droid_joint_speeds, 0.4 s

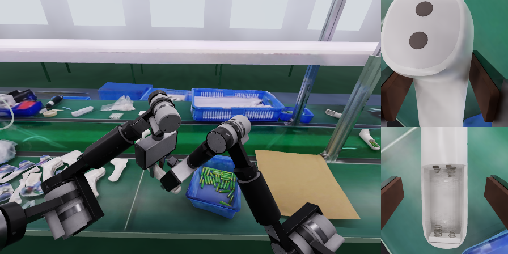R joints 153 -112 -115 -78 23 107 -3, 562 61 121, 35 43 -83, 77 -63 0, 59. L joints -148 -109 143 -77 -33 126 -118, 610 119 116, 9 12 -99, 78 -63 0, 36. Torso joints 496. Base. Camera 129 -2 601, 85 0 -52, 1 -100 2

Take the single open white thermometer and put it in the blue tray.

[-0.01, 0.02, -0.08, 0.10, 0.02, -0.13, 0.01, 0.75, 0.00, 0.00, 0.00, 0.00, 0.00, -0.01, 0.00, 0.70, 0.000, 0.000, 0.000, 0.000]
